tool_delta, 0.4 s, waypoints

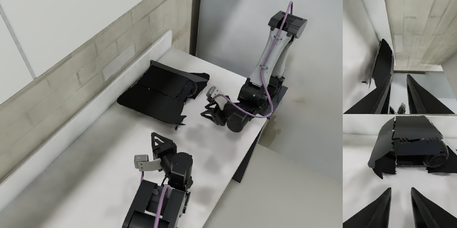R 133 883 729, -76 51 41, 47 -1 88, 34. L -53 793 538, -47 5 88, -2 -100 5, 25. Camera 974, 0 78 63, 100 0 0

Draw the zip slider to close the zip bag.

R504506497499501500501 L500500500500500500501
